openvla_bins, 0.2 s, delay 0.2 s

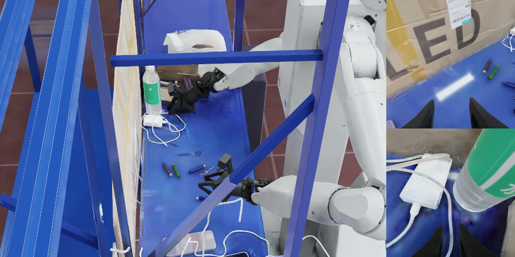R -84 -67 2342, -74 48 47, -14 -79 60, 17. L 36 167 1916, -84 -10 53, 50 -47 72, 37. Camera 1564, 0 -74 -68

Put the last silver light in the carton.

141 124 110 121 122 129 50 128 128 128 128 128 128 106
